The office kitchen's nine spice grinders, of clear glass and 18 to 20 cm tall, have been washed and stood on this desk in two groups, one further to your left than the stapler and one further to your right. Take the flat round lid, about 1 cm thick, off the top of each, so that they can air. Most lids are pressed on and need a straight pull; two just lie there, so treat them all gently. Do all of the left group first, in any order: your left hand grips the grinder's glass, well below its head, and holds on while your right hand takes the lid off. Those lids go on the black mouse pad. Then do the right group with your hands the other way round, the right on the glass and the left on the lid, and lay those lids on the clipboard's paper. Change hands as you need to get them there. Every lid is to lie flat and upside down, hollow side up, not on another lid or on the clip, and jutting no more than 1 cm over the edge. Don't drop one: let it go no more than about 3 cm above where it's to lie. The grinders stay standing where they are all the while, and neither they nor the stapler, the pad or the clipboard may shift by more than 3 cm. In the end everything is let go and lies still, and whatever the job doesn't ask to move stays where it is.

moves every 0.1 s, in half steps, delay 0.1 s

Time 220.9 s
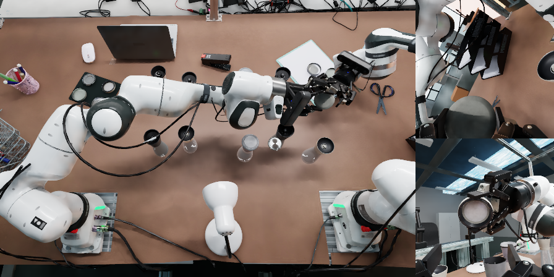C571 R605699357434470431426509567089e695647324 L603688349595530499472585455065e435658321

R508450510490500514500 L498506512512502486490
R508450506490498512500 L498506508510502488490
R506450502490498512500 L500506508510502488490
R504450498492498512500 L500506508510502488490
R508456496494498512500 L500508508506500488490
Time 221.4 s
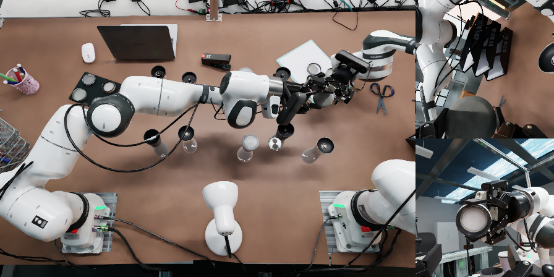C571 R603696358435464434426510567089e695649325 L602688350596527498475589462065e433662323

R512460496496498510500 L500510508504500490490
R514462500498498508500 L500510508502498492490
R516462502498500508500 L500508506502498492490
R516462502498500508500 L502508506502498492490
R516462502498500508500 L502508504
